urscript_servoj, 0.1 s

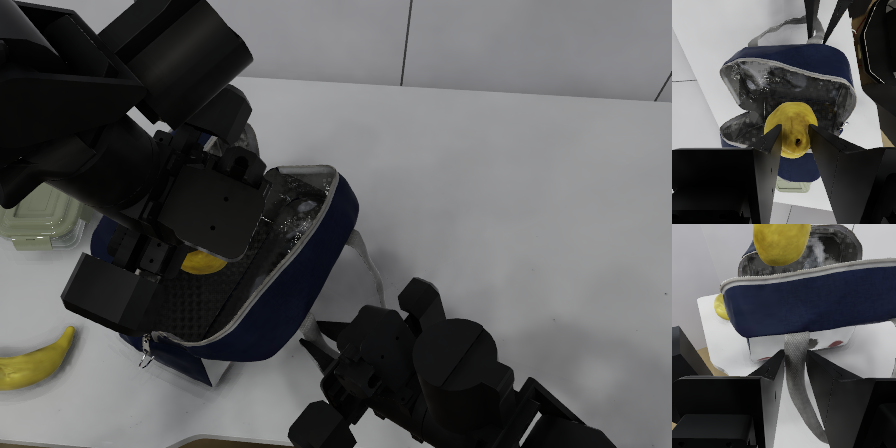R joints 54 69 21 28 -1 -1, 209 -17 132, 54 76 -35, 82 -58 1, 15. L joints -48 93 108 -86 -9 65, 245 82 267, 34 -13 -93, -87 33 -36, 22. Camera -32 -49 673, 57 3 -82, 6 -100 0
servoj([0.9410, 1.2079, 0.3584, 0.4931, -0.0103, -0.0149]) # right
rq_move(209) # right
servoj([-0.8310, 1.6173, 1.8822, -1.4987, -0.1601, 1.1310]) # left
rq_move(191) # left

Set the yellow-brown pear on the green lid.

rq_move(255) # right
servoj([-0.8294, 1.5612, 1.9621, -1.4888, -0.1760, 1.1342]) # left
rq_move(209) # left
